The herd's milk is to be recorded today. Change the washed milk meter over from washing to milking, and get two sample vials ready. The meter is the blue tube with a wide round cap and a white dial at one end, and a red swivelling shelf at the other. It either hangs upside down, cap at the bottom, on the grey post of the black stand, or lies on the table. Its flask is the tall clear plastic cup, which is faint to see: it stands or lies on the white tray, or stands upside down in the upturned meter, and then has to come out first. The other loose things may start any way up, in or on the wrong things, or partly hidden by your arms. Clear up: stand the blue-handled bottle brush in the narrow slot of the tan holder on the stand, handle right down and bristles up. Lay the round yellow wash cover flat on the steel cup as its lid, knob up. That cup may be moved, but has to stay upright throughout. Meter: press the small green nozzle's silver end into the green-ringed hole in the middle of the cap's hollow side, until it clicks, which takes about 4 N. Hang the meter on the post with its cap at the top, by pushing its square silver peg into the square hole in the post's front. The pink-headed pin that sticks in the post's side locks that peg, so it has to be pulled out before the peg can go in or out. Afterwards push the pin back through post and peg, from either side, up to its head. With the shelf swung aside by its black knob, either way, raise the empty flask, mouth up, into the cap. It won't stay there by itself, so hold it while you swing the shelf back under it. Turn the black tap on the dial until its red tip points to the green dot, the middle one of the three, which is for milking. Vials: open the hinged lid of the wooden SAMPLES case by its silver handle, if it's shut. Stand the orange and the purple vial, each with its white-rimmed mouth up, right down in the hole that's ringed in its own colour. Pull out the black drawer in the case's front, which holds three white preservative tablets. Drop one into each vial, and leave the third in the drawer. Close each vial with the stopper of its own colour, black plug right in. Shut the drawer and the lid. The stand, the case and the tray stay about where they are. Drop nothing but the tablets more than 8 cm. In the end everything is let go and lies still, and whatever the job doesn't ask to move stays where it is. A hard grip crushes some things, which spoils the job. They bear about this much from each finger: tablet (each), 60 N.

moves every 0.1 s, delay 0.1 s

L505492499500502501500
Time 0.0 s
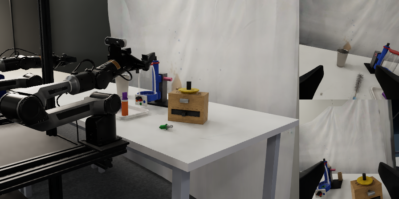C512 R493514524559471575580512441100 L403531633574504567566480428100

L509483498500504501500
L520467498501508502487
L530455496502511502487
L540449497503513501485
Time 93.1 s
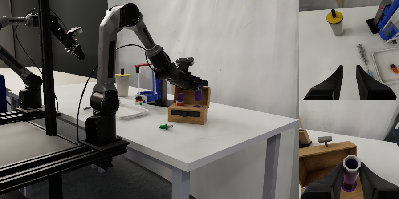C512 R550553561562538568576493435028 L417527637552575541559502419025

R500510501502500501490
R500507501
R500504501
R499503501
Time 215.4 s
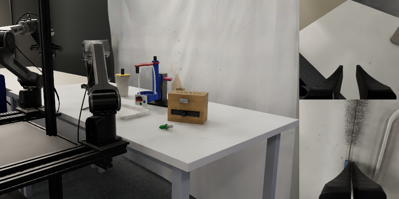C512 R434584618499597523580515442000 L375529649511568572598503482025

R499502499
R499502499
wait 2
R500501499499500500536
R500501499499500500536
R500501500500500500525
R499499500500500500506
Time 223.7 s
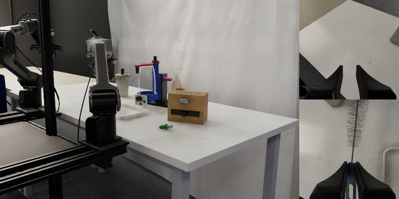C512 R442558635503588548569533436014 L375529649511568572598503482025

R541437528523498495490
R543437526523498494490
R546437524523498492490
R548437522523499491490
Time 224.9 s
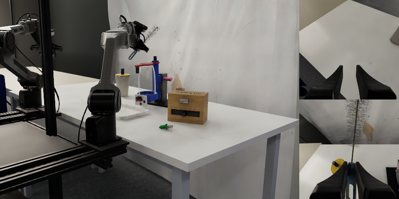C512 R487516654519541589582544462014 L375529649511568572598503482025

R542467499515501485490
R540469498514501486490
R542471497514502485490
R544473495513502484490
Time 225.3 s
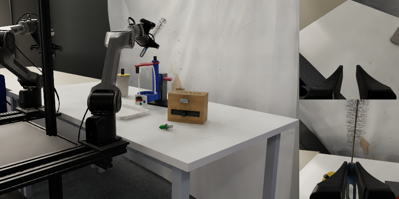C512 R500511654525528593586537466014 L375529649511568572598503482025

R539476495512502485490
R540482493512503484490
R542488492511503484490
R539493493510503485490
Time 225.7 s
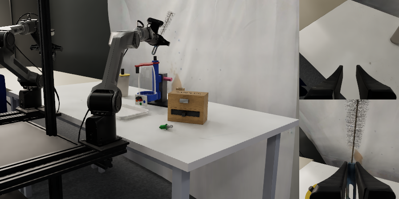C512 R514507653531514594590527467014 L375529649511568572598503482025

R539499491509503485490
R539504489508503485490
R538507489508503486490
R536511487508503487490
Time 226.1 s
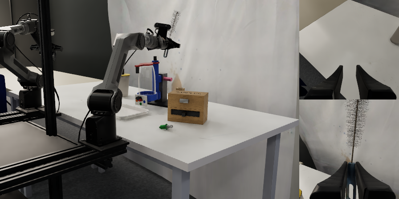C512 R526510651535503594593515466014 L375529649511568572598503482025

R534515486507503487490
R531516486506503487490
R527520486505503488490
R523523486504502489490
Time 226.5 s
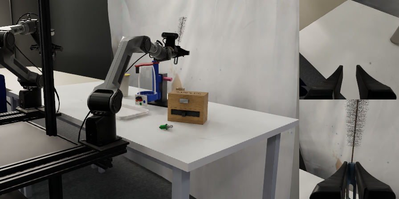C512 R537519647537494593593506463014 L375529649511568572598503482025

R517517488504502492490
R510518492504501494490
R505519495504501495490
R502510496503500496490
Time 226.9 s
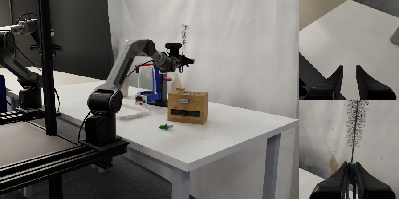C512 R542529644538491592592500462014 L375529649511568572598503482025

R501511497503501498490
R501510497503501499490
R500509498504501498490
R499505498503500498490
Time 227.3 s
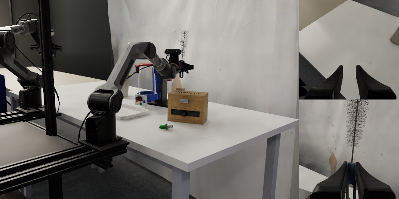C512 R542536644538490592592499462014 L375529649511568572598503482025

R498503499503500498490
R497501499503500499490
R497500499503500499490
R498500499503500499490
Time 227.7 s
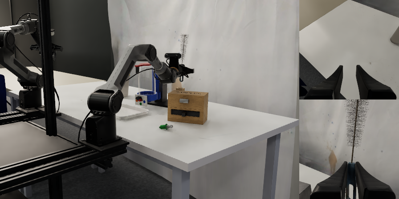C512 R542540644538490592592499462014 L375529649511568572598503482025

R497500499503500499490
R497501500503500498490
R497501500503500498490
R498498499503501499490
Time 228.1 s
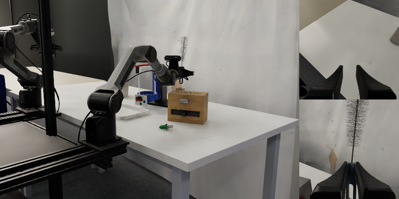C512 R542543644538490592592499462014 L375529649511568572598503482025

R498494499503501499490
R498491498504500499490
R499490498503500498490
R499490498503500498490
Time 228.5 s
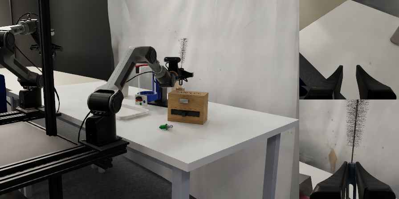C512 R542544644538490592592499461014 L375529649511568572598503482025

R498491499503500499490
R499492499503500499490
R499491498503500499490
R499491498503500499490
R499491498503500499490
R499491499503500499490
R499491499503500499490
R499492499
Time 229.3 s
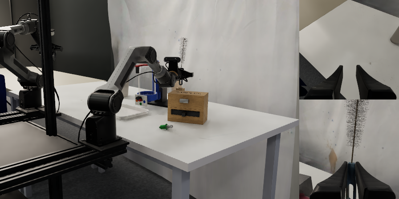C512 R542544644538490592592499461014 L375529649511568572598503482025

R499492498
R499492499
R500492499
R500492499
R500492499
R499492499
R499492499
R499492499
R500492499
R500492499
R500493499
R500493499
R500493499
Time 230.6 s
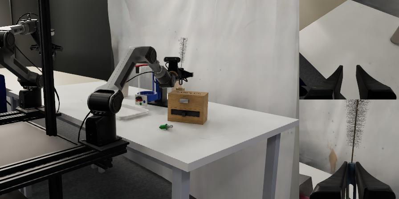C512 R542544644538489592592499462014 L375529649511568572598503482025

R500494499
R500495499
R500495499
R500495499
R500496499
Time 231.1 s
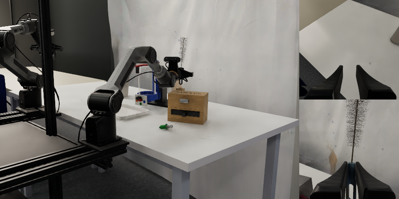C512 R542543644538488592592499461014 L375529649511568572598503482025

R500496499
R500496499
R500495500
R499495500
R500496500
R500496500
R500496500
R500496500
R499498499
R499501499
R499506499
R499511499
R499514500
R500517500
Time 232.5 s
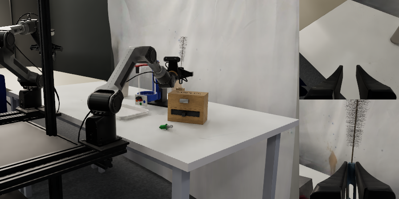C512 R541543643538486591592499461014 L375529649511568572598503482025

R500518500
R500518500
R500517501
R500517501
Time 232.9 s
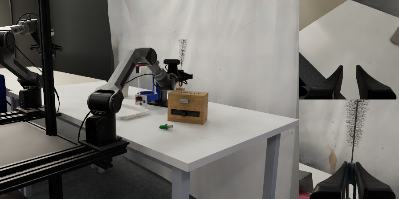C512 R541546643538486591592499461014 L375529649511568572598503482025

R500514501
R500510501
R500506500
R500505500
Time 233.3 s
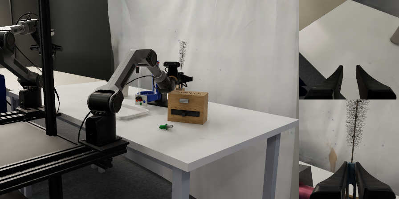C512 R541549643538487591592499461014 L375529649511568572598503482025

R500505500
R500505501
R500505501
R500505500
R500505500
R500504501
R500505501
R500505500
R500504500
R500504501
R500504501
R500507501
R500510501
R500515501
R500519501
R500520502
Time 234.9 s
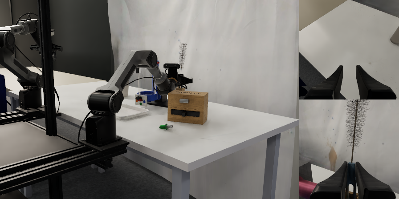C512 R541552643538488592592499461014 L375529649511568572598503482025

R500517502
R500513502
R500508501
R500506501
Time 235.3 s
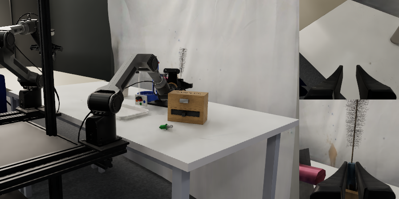C512 R541557643538488592592499461014 L375529649511568572598503482025

R500507501
R500509502
R500510502
R500509501
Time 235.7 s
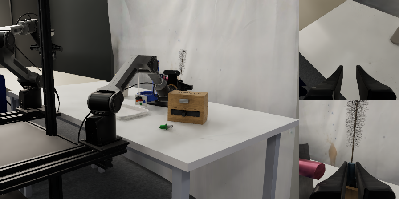C512 R541559643538488592592499461014 L375529649511568572598503482025

R500505501
R500502501
hold
hold
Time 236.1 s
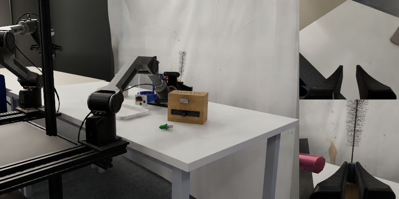C512 R541561643538488592592499461014 L375529649511568572598503482025

hold
hold
hold
hold
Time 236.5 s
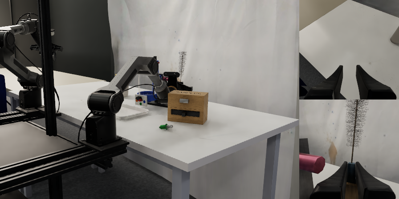C512 R541561643538488592592499461014 L375529649511568572598503482025

hold
hold
R500500500501500500514 L506499509502503501500
R500500500501500500513 L512498517503506501500
R500500500500500500509 L521498526506509501507
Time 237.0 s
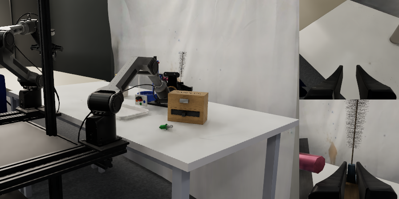C512 R541561643538487591592499461021 L376529650512568572598503480025

L528498531508511501507
R500502500 L531498531509512501500
R499502497 L534499528509512501513
R497501494 L537500525508513500513
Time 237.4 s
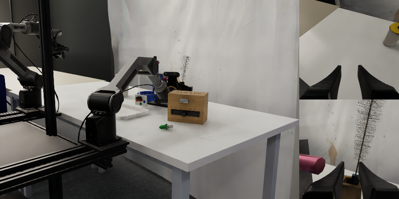C512 R541561643538486591592499461026 L385528658521563575595506468035

R496501492 L539500523508513499506
R494497489 L541501519508513499514
R492494486 L544502515508514498514
R492493484 L544503512507514498506
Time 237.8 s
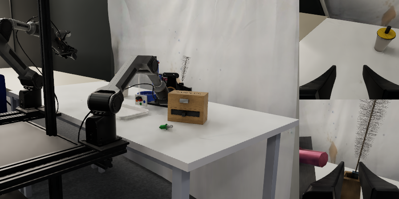C512 R540561641538488592592499461026 L398529665533557575589509455054

R492489486 L544503508507514498514
R494486488 L545504504506515497513
R495485489 L544504501506515497506
R497481491 L544505497506515497514
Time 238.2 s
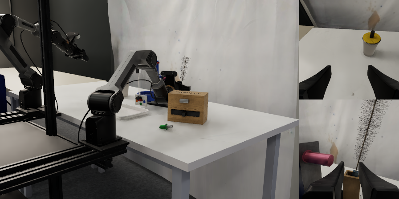C512 R537558637538487592592499461026 L412531667546552572580510441070

R498479493 L545505494505515496514
R499479495 L544505492504514495506
R500480495 L542506489503515495512
R500482496 L541507486503515495512
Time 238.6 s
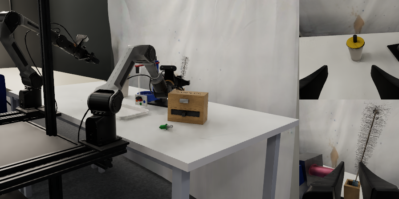C512 R536550635538485591592499461026 L427533664559547566570511429086

R500483496 L541507483503516495506
R501483495 L541507479502516495505
R501483494 L540507476501516494500
R502484494 L538508475501515494500
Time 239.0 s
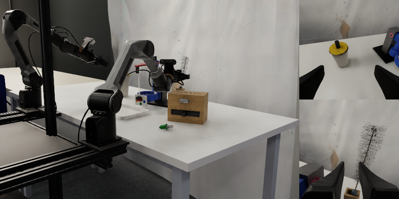C512 R536543635538485591592499461026 L440536658571542556557510419098

R501484490 L536508472501515494500
R500485486498501502500 L534508470501516495500
R500485483498501502500 L532508469500515495500
R497486476498502503500 L530508467499515495500
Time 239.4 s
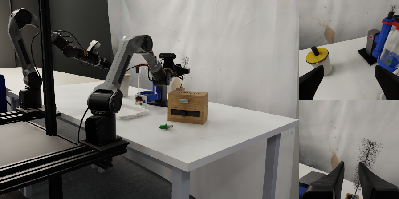C512 R535536632538485591592499461026 L451539649582538542543508410099

R495487469498502504500 L529509464499515495500
R493487465498503504500 L527509463498515494500
R490488462498502504507 L518506475499511496500
R488488460499502503507 L509503488499506497500
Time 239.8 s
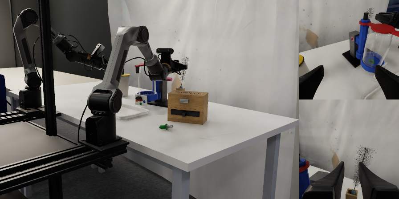C512 R531531623540488591592500460027 L460542638590535528528505404099

R486489461499502503500 L504501496
R484492461499501503505 L502501498
R480494462498500503505 L501501499
R478496464498499502500
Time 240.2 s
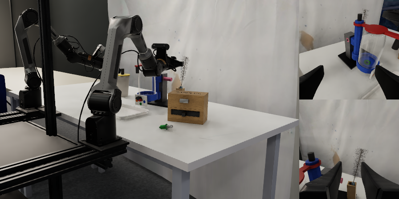C512 R526527611541490591591502459036 L462542636591533525525504403099

R472501468497498502505 L501501499
R468504471495496501500 L501501499
R467506475495495501500 L501501499
R465511480493494501500
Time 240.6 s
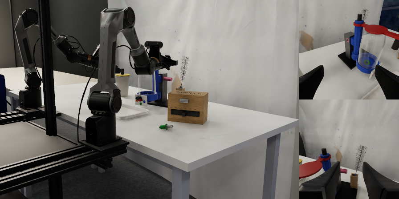C512 R517526600540494592592502461041 L462542636591533524524504403099

R462518485490492501500
R461521489489491500500
R459524493488490500500
R458525496488489500500
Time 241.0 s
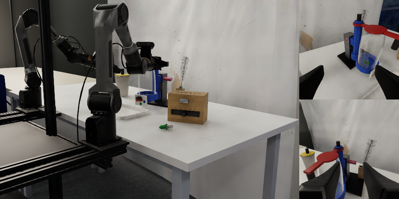C512 R505529596532501595595501468041 L462542635591533524524504403099

R460524497489489500500
R473518497492493500500
R477514499494493500500
R478512500495493500500
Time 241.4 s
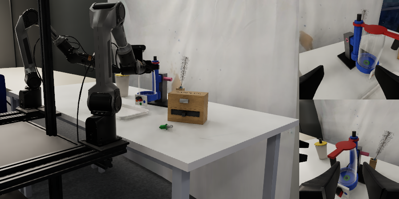C512 R494534596523509597597499477041 L462542635591533524524504403099

R477511500495493500500
R479511500495494501500
R485510499496496501500
R490510501497497501500
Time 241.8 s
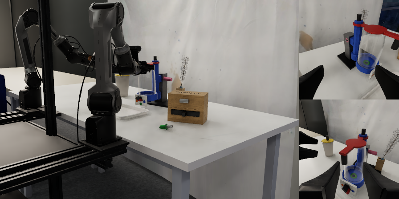C512 R488536597516512598599497484041 L462542635591533524524504403099

R494510503497498501500
R495511504497498501500
R496511506
R496510507
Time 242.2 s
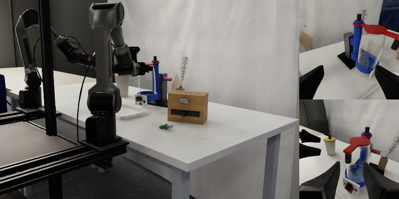C512 R486537598515513598599498485041 L462542635591533524524504403099

R497509507
R498506505
R499504502
R499503501
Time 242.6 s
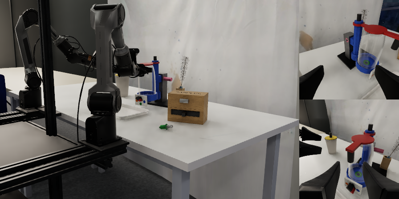C512 R485539600513514598599498487041 L462542635591533524524504403099

R500503500
R500503500
R500503500
R500503500
R500503500
R500503500
R500503500
R500503500
R500502500
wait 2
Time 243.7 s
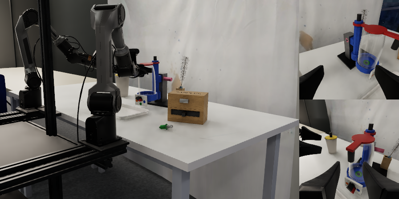C512 R485540600513515598599498487041 L462542635591533524524504403099

hold
R500501503
R500501507
R501500514
R502500518
R503502520
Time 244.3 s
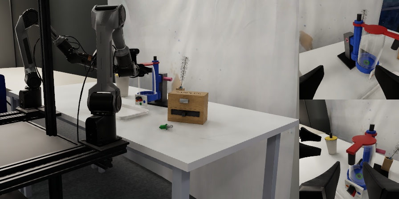C512 R485539603513514598599498487041 L462542635591533524524504403099

R503504520
R502505518
R502504515
R501504508
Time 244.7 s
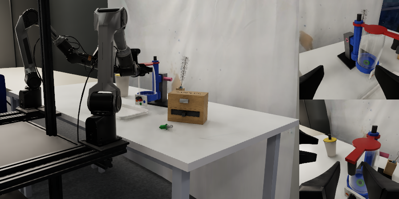C512 R486540610513513598599498487041 L462542635591533524524504403099

R501503503
R501503501499500499460
R501503500499500499460
R501502500499500499475
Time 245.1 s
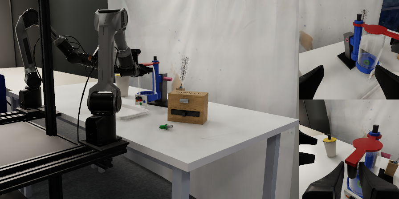C512 R486540611513514598599498487021 L462542635591533524524504403099

R500501500500500500484
R501501500500500500484
R501501500500500500484
R505501497
R509502494499501500490
R518502490499502500490
R527502485499503499490
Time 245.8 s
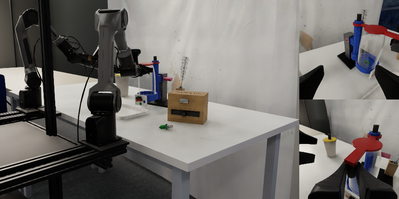C512 R486540611513514598599498488017 L462542635591533524524504403099

R536502483499505499490 L510501496500503500500
R540501484499506500490 L519502492501506500500
R540501487499506500490 L531502486501509499500
R539501490499506500490 L538500481501512498500
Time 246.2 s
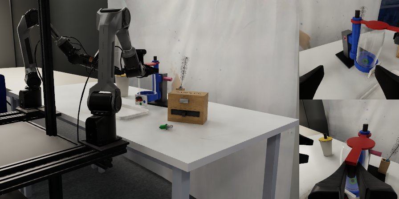C512 R494540607514514598599498486017 L465544634591535521521504402099

R535501493500505500490 L539499480501513498500
R532501496500504500490 L539501479501513498500
R531500499500503500490 L540503477501513498500
R526500500 L534503480500510498500
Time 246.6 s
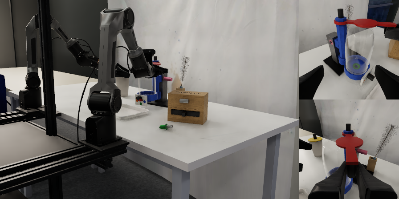C512 R505540604520513597598498480017 L477547628593535508507504400099

R527500503499502500490 L533503486500507498500
R530499505499503500490 L534503490500505498500
R533499509499503500490 L525500494501503498500
R533499511499503500490 L514496496
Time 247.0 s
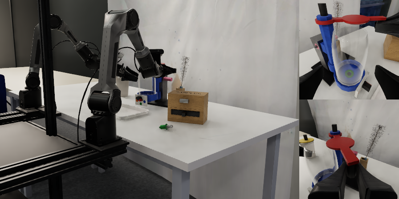C512 R517540605525513596597499475017 L488551623594535500499503400099

R521499508 L506494498
R517500509499501500490 L505493500
R517499510499501500490 L504494500
R518499510500501500490 L504494500
